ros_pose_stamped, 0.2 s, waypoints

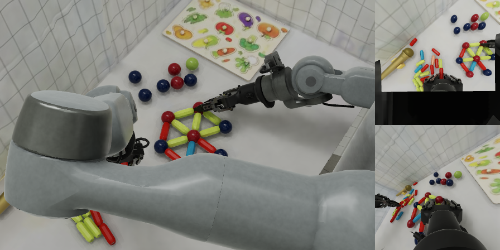R 453 -105 24, 72 38 -58, 3 -85 -53, 35. L 477 157 64, 10 -9 -99, -64 -77 0, 17. Camera 80 458 1041, 31 -42 -85, -80 -59 0
right_pose: {position: {x: 0.4534, y: -0.1051, z: 0.0238}, orientation: {x: -0.883, y: 0.097, z: -0.380, w: 0.259}}
right_gripper: {position: 0.0350}
left_pose: {position: {x: 0.4772, y: 0.1572, z: 0.0638}, orientation: {x: 0.939, y: -0.337, z: 0.063, w: 0.024}}
left_gripper: {position: 0.0175}

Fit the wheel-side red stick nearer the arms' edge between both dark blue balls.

right_pose: {position: {x: 0.4529, y: -0.1051, z: 0.0245}, orientation: {x: -0.883, y: 0.097, z: -0.381, w: 0.258}}
right_gripper: {position: 0.0008}
left_pose: {position: {x: 0.4458, y: 0.1066, z: 0.0766}, orientation: {x: 0.920, y: -0.386, z: 0.062, w: 0.027}}
left_gripper: {position: 0.0000}
